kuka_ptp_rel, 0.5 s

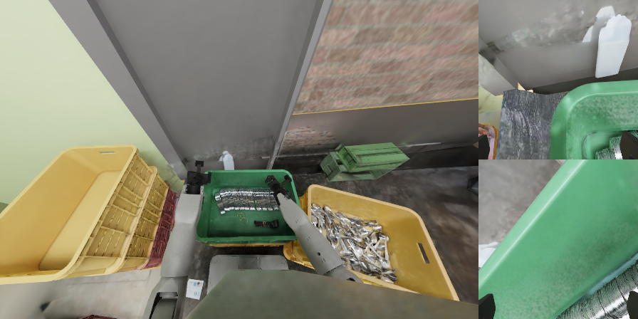R joints 2 -15 21 85 -71 -1 -28, 590 -167 522, 80 2 -59, -44 -66 -61, 89. L joints -6 9 1 -97 0 41 -1, 594 302 614, 77 11 -63, 0 -99 -16, 89. Torso joints -444. Base. Camera 160 62 1342, 60 0 -80, 0 -100 0

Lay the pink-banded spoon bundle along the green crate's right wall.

R: PTP_REL {A1 -1.62, A2 -2.61, A3 8.10, A4 -4.93, A5 -26.64, A6 15.57, A7 -10.11}
